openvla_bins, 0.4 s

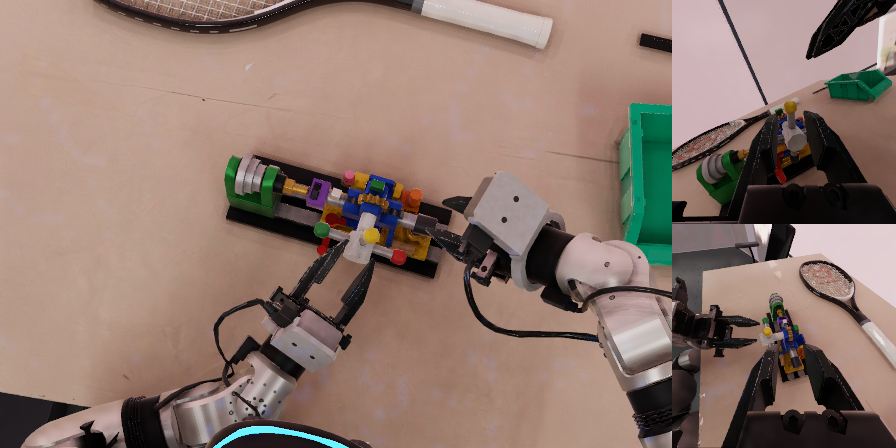R 102 -4 777, -72 -29 63, 52 -83 21, 27. L 18 35 821, 59 -81 5, 80 59 14, 27. Camera 936, 0 -28 -96

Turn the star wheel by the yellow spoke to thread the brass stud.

128 128 128 128 128 128 88 136 117 130 128 128 128 88
